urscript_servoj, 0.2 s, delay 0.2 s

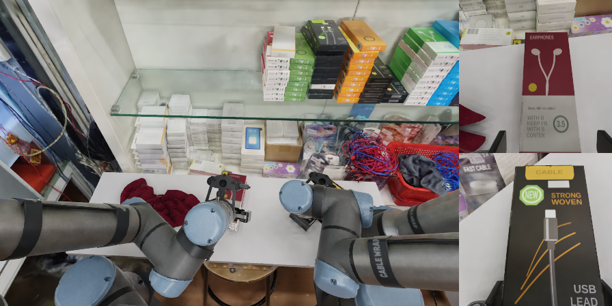R joints -19 -70 -158 -57 62 121, 294 -251 23, 36 -38 -85, -72 -69 0, 88. L joints -129 -81 -155 -4 106 -26, 246 28 90, 54 -9 -84, -16 -99 0, 88. Camera -119 -6 773, 66 4 -75, 4 -100 -2
servoj([-0.3398, -1.2274, -2.7591, -0.9944, 1.0855, 2.1045]) # right
rq_move(0) # right
servoj([-2.2552, -1.4173, -2.7088, -0.0746, 1.8461, -0.4530]) # left
rq_move(0) # left

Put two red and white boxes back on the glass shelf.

servoj([-2.2091, -1.5369, -2.6996, 0.0472, 1.8238, -0.4116]) # left
